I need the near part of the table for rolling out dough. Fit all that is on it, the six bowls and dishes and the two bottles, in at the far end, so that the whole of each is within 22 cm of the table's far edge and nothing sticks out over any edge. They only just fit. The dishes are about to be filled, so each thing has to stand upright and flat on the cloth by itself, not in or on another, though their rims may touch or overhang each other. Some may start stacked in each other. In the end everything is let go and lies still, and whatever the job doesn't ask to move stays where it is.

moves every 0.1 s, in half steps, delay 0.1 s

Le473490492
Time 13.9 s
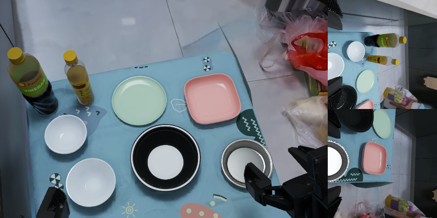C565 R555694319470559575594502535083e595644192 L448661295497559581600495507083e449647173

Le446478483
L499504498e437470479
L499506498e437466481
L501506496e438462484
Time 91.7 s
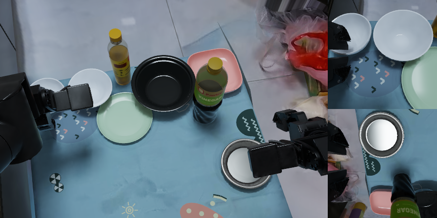C565 R566698331492588546480453586028e633616261 L435721353492593536520536409018e432613260

R507498504 L513444487500506500500
R508500502 L529440480500510500500
R508500502 L534452479500512500500
R506500501 L541474481500516500500
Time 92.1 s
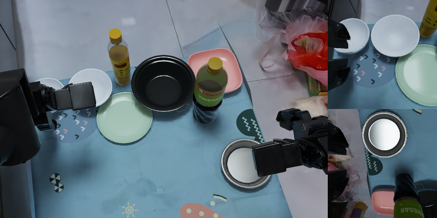C565 R567698331492588546480453586028e634615260 L440710350495593536515537408019e424608258

R505500503 L555496476500520500500
R505500503 L566504470500522500500
R505500503 L542502479500514500500
R505500503 L539500480500514500505
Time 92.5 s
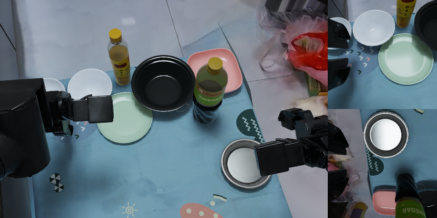C565 R568698332491588546480453586028e635615260 L451710346500593537504537407019e422606256

R506500501 L550500479502520500505
R508500502 L566504472500524500500
R506500501 L541504481500516500500
R505500503 L543502483500514500500
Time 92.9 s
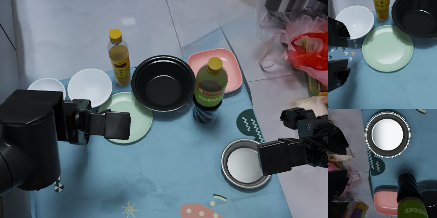C565 R569698332492588546480453586028e636614259 L462710341505593537491538408023e422606256

R505500503 L556502478500520500500
R507500504 L570502471500524500500
R506500501 L543502481500516502500
R508500502 L545502482500516500500
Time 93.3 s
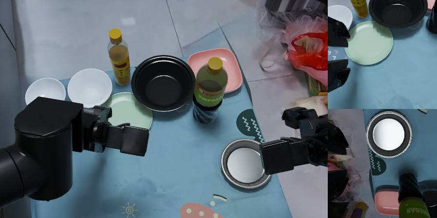C565 R570698332492588546480453586028e636613259 L472710338510592537480538410023e423606257

R508500502 L556502478500520500500
R509500504 L570504471500524500500
R505500503 L546504480500514500500
R507500504 L544504479500514500505e510510502
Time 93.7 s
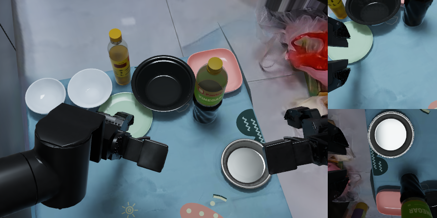C565 R572698332491588546479453586028e637612259 L483711334515592536469539413023e425606259

R508500502 L554504478500520502505
R512500503 L573506468498524500500
R508500502 L546504478498516500500
R507500504 L542504479500516500500
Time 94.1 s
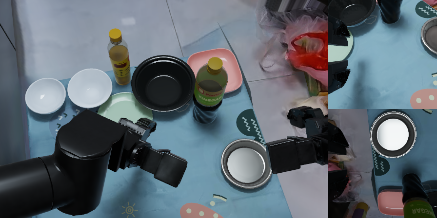C565 R573698333492588546480453586028e638611258 L495711330519592534458539418028e428607260

R507502504 L554504478500520500500
R511500505 L570504471500524500500
R508500502 L543502481500514502500
R507500504 L541504481500514502500
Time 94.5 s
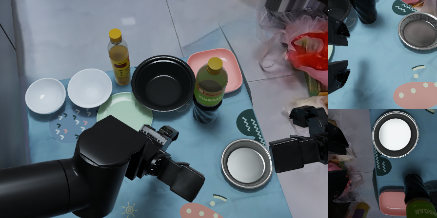C565 R575698333492588546480453586028e639610258 L507711325524592532447540425028e433608263

R508500502 L554504478500520502500
R511500505 L566504472500524500500
R507500504 L539502484500514500500
R507500504 L539504484500514502500
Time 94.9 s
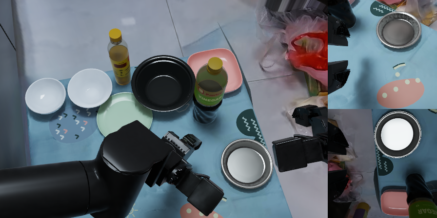C565 R576698333492588546479453586028e639609257 L517712321528592529438540432028e437608265

R508500502 L552506479501520502500e528514504
R510500502 L561504475502522500500e528518502
R508500502 L544506479498514500500
R507500504 L534504485498512500500
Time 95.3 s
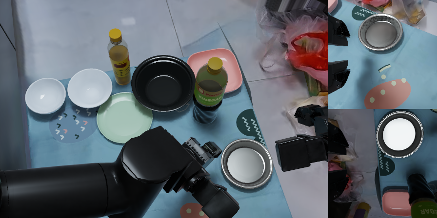C565 R577698334492588546479453586028e640608257 L529712317532591525430541442028e443610266

R505500503 L531502489500510500500
R505500503 L527502488500510500500
R505500503 L522506487500508502500
R506500501 L514506491500506502500e506520493
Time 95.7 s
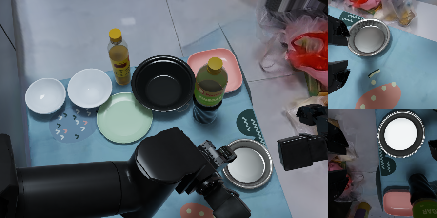C565 R578698334491588546479453586028e640608257 L535712315534591524426541447028e446611267

R504500501 L510504492e502522490
L510504492498502500500
R501500502 L507504496500504500500
L509502496
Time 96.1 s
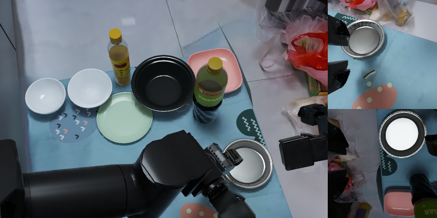C565 R579698334491588546479453586028e640607257 L537712314534591523424541449028e447613266

R503500503 L510502494500504502500
L506504493e502516492
L501504496e498516491
L499504498
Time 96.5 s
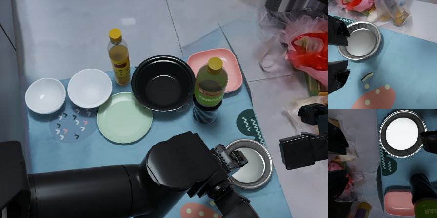C565 R579698334491588546480453586028e640607257 L539712313534591522423541451028e449614266

L494502501
L494502501
L494502501
L496502499
L496502499
L496502501
L496502501
L496502499
L496502499
L496502499
L496502499
L496502499
L496502499
L496502499
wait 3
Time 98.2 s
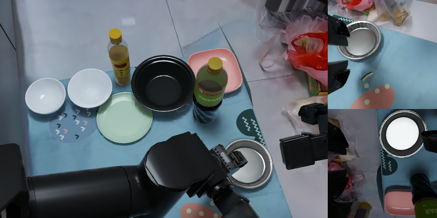C565 R579698334492588546480453586028e640607257 L539713313534591522423540451028e449616265

hold
L503524503
L509548506
L512556501
L513554499
L510542502e524532483
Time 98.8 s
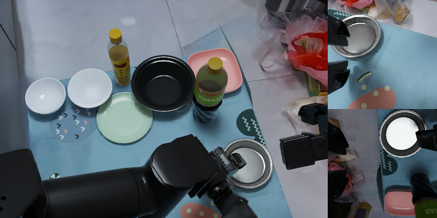C565 R579698334492588546480453586028e640607257 L540722315534591522423540450028e453620264

L508532502e516530483
L506514499499500498472
L506502499500500498472
L504498501500500498480
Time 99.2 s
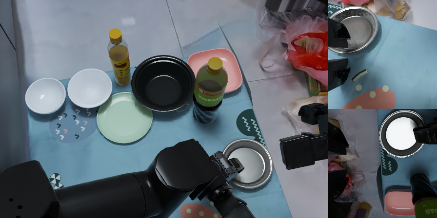C565 R579698334492588546480453586028e640607257 L541726315534592522423540451014e456623262

L502500499500500500494
L502500500500500500494
L502500500500500500494
L502482500
L502464500
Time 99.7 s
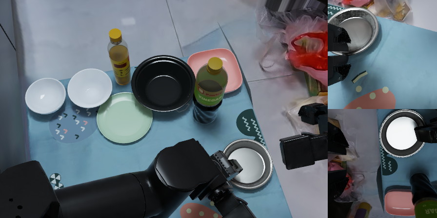C565 R579698334492588546480453586028e640607257 L541726314534592521423540450007e455622263

L503430505
L501410506
L504406509e464478506
L504412507e469482503
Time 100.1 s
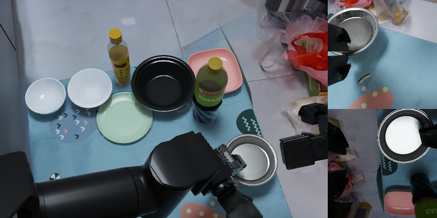C565 R579698334492588546480453586028e640607257 L541711314533592521423539450007e450619264

L504446507
L503478505
L499496504
hold
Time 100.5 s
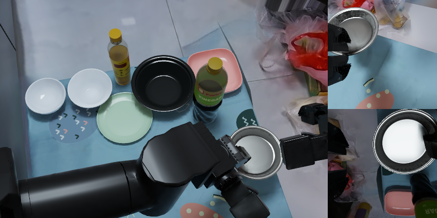C565 R579698334492588546480453586028e640607257 L541705314534591521423540450007e447617264

hold
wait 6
L475502502500494500494
L448504504500486500494
L430506508500480500494
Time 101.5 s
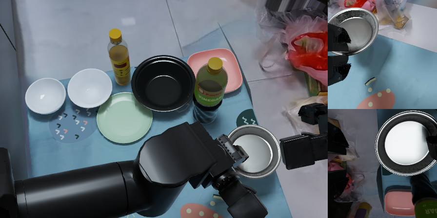C565 R579698334492588546480453586028e640607257 L538704315533591523424540448007e445617263

L429506506500480500494
L429504506500482500494
L456504504500488500494
L456504504500488498494
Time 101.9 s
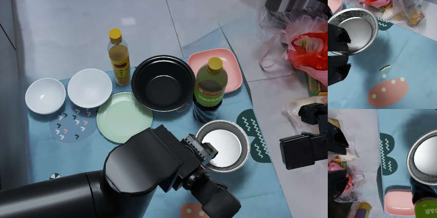C565 R579698334492588546480453586028e640607257 L524705317530592527432540439007e435617259

L444504503500484498494
L422508507498480500494
L456504502498488500494
L456504504500488500494
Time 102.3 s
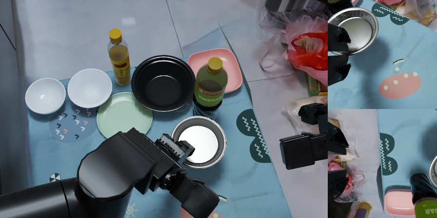C565 R579698334492588546480453586028e640607257 L511706319526592530440540431007e428617255

L444504503500484500494
L423508505498480500494
L454504502498488500494
L454504504500486500494
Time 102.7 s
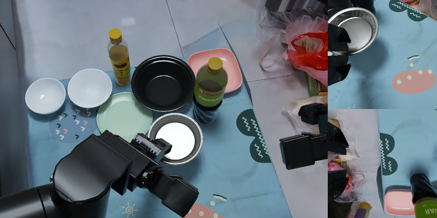C565 R579698334492588546480453586028e640607257 L501707320523592532447540425007e423617251

L444504503500484500494
L425508505498480500494
L454504504500488498494
L454504504500488500494
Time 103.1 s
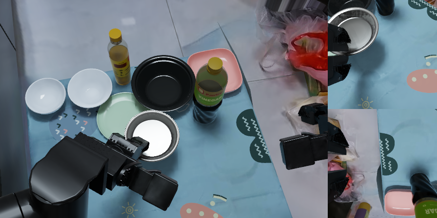C565 R579698334492588546480453586028e640607257 L489707321520592534455539420007e418616247

L442504503498484500494
L424506507498478500494
L452504505500486500494e485506476
L452506503500488500494
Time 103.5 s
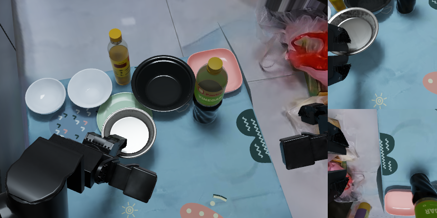C565 R579698334492588546480453586028e640607257 L477708323515592536465539415007e414615242

L439508504500484500494
L422508507500478500494
L450504503500486500494
L450506503498488500494
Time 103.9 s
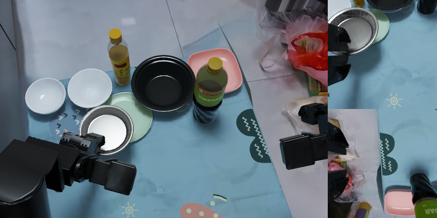C565 R579698334492588546480453586028e640607257 L465708324511592537475539412007e411615238

L439508504498484500494
L420510508500478502494
L452508503500486500494
L465528502500492500494
